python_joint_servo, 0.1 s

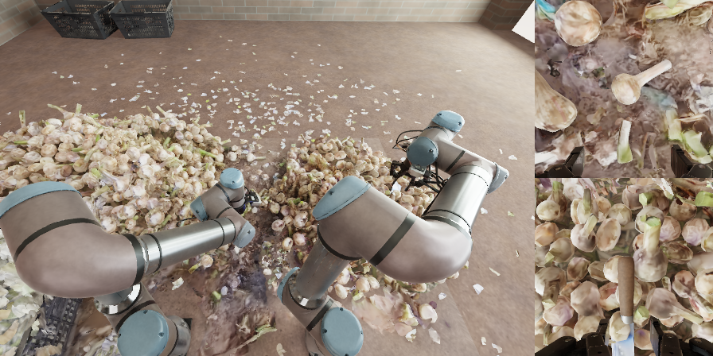R joints 43 -79 89 -99 -90 -12, 479 -595 237, -1 0 -100, 57 82 0, 45. L joints 46 -82 124 -132 -89 57, 418 51 57, 0 0 -100, 98 -19 0, 88. Camera -67 -54 964, 63 -2 -78, -2 -100 1
right.servo_j([0.745, -1.378, 1.557, -1.732, -1.570, -0.207])
right.gripper.move(0.045)
left.servo_j([0.800, -1.430, 2.159, -2.301, -1.559, 1.001])
left.gripper.move(0.088)

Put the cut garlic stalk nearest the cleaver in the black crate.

right.gripper.move(0.044)
left.servo_j([0.797, -1.426, 2.161, -2.303, -1.560, 1.005])
